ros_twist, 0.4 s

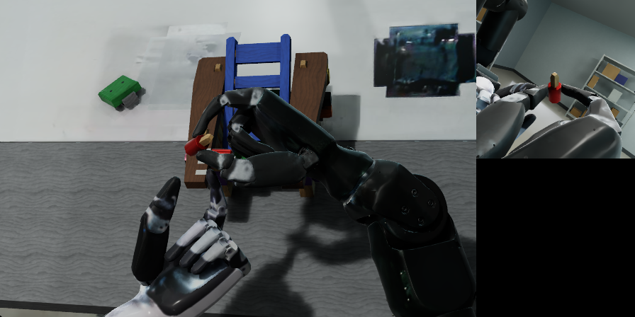R 340 8 259, -49 83 25, 80 31 52, 13, tips 3 92 172, 5 130 183, -7 91 119, -28 92 121, -46 95 119. L 320 19 224, 65 -2 76, 59 -63 -51, 33, tips 14 101 164, 16 158 170, 22 103 108, 41 105 108, 58 110 105. Camera -27 -184 720, 58 25 -77, 16 -97 -19

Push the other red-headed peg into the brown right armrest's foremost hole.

right_twist: {linear: {x: -0.005, y: 0.010, z: -0.008}, angular: {x: 0.00, y: 0.00, z: 0.00}}
right_gripper: {position: 0.000}
right_thumb: {thumb_x: 0.000, thumb_y: 0.000, thumb_z: 0.000}
right_index: {index_x: 0.000, index_y: 0.000, index_z: 0.000}
right_middle: {middle_x: 0.000, middle_y: 0.000, middle_z: 0.000}
right_ring: {ring_x: 0.000, ring_y: 0.000, ring_z: 0.000}
right_little: {little_x: 0.000, little_y: 0.000, little_z: 0.000}
left_twist: {linear: {x: 0.000, y: 0.000, z: 0.000}, angular: {x: 0.00, y: 0.00, z: 0.00}}
left_gripper: {position: 0.031}
left_thumb: {thumb_x: 0.000, thumb_y: 0.000, thumb_z: 0.000}
left_index: {index_x: 0.000, index_y: 0.000, index_z: 0.000}
left_middle: {middle_x: 0.000, middle_y: 0.000, middle_z: 0.000}
left_ring: {ring_x: 0.000, ring_y: 0.000, ring_z: 0.000}
left_little: {little_x: 0.000, little_y: 0.000, little_z: 0.000}
